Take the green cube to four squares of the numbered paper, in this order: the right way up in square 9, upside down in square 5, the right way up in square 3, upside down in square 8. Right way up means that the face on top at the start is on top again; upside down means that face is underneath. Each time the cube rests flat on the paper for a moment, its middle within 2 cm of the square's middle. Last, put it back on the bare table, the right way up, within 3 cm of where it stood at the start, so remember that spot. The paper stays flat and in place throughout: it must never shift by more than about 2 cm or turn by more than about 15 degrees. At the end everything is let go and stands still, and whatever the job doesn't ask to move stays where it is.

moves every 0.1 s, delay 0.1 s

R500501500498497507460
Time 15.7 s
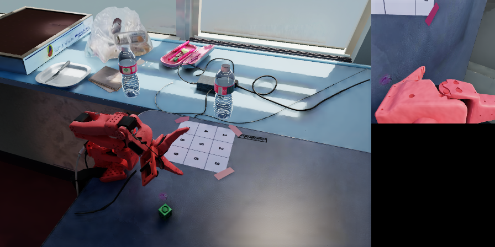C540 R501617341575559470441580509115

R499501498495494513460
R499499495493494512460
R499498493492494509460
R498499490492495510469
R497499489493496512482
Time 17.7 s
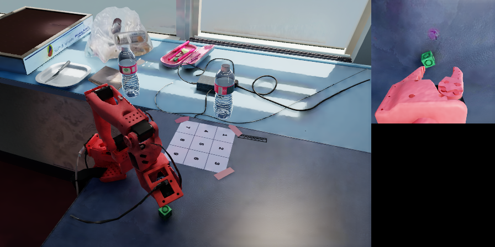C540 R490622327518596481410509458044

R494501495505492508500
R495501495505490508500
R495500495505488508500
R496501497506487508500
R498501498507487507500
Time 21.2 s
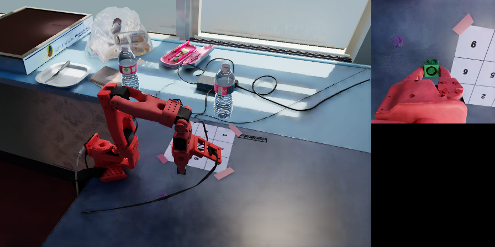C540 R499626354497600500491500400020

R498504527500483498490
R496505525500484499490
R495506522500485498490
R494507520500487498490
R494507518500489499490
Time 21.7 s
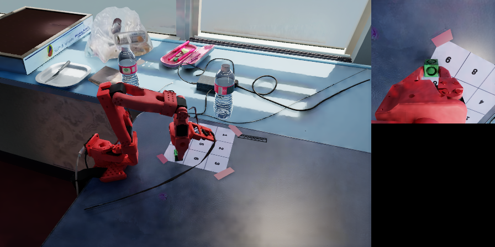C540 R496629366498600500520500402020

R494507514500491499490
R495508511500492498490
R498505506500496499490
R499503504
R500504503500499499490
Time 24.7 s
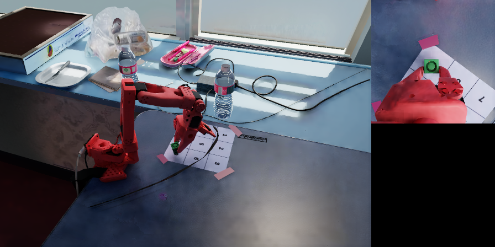C540 R495629371479598493531500405021

R506496504506499481490
R507497504506499481490
R507499505506499481490
R507499505506499481490
R507500505506499481490
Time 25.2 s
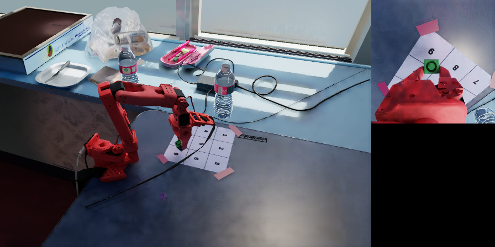C540 R499627373513599504533500406021

R508501505506499481490
R507502505506499482490
R507502505507499481490
R506503504507499481490
R506504504506499482490
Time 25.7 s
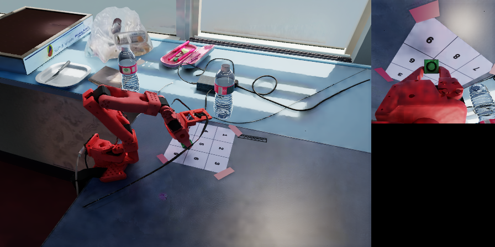C540 R504628375545588516534499406021

R506504505507499482490
R505505504507499481490
R503505503507499482490
R501506503506499483490
R500506502504499488490
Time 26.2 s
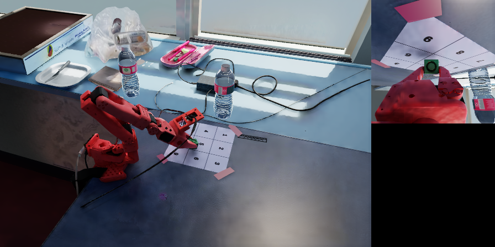C540 R508630377573563526534499406021

R498506501503499492490
R498503501502499495516
R497503500500499500516
R499502496498502508513
R501499493496504512500
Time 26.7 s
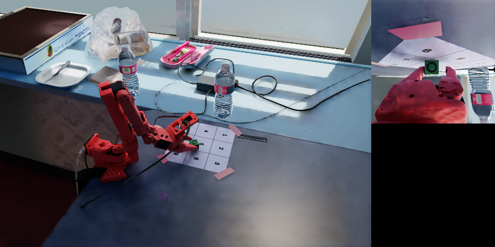C540 R506633377572564526534499406035

R505494494498504507500
R504495497497503510500
R503497499495501515500
R504495500495501515500
R502496500495501516500
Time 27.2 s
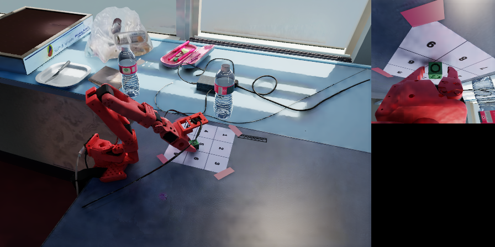C540 R507631375555581518532499405035

R501498500495501517500
R501499500495500517500
R502500500495500517500
R502500500495500517500
R501500500495501517500
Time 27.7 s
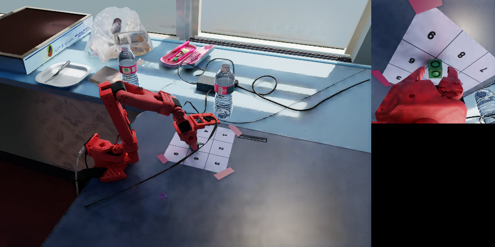C540 R507631375525597508532500405035

R501500501495501517500
R501501501495500517500
R501502501495500517500
R501502500495500517500
R502502501495500517500
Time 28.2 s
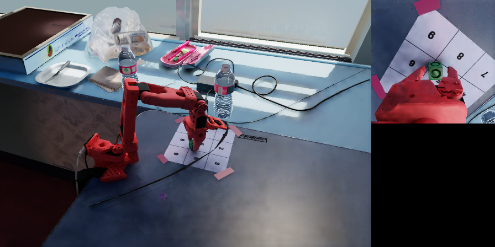C540 R506632375491600497532500405035

R502501501496500513500
R502501501497500509500
R501501500499500504500
hold
hold
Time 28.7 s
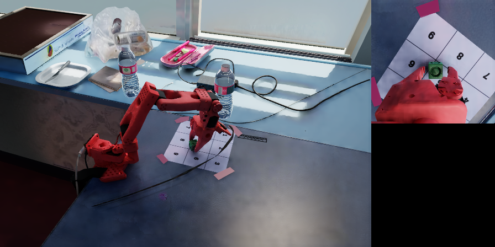C540 R507633375476597492532500405035

hold
R501499505500499499490
R502499508500497499490
R502499506500497499476
R499500503500499501481
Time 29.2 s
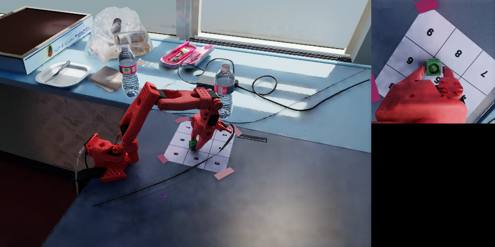C540 R508632377478597493534500406021

R500497502502500495489
R501494502504499489489
R502493502506499484489
R502493502506499482490
R502493503506499482490
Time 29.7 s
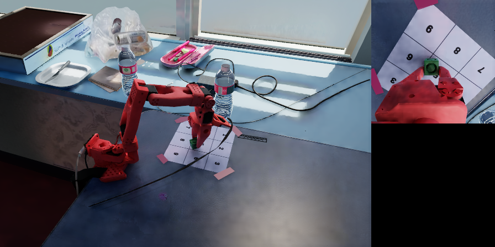C540 R509630377498600499534500406021

R502495504506499482490
R502496504507499482490
R502497503507499482490
R502498503507499482490
R502498504507499482490
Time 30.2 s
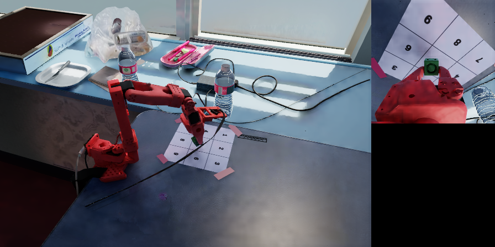C540 R511628379531594511535500406021

R503499505507498482490
R502501504506498483490
R502501504507499483490
R502501504507499482490
R501503504507498482490
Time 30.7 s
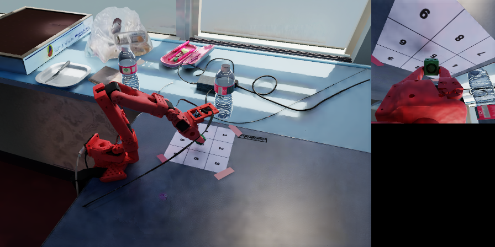C540 R513628380560577523536499407021

R501503504507498482490
R500505503506499484490
R499507503506499484490
R499507502506499484490
R499507502506499484490
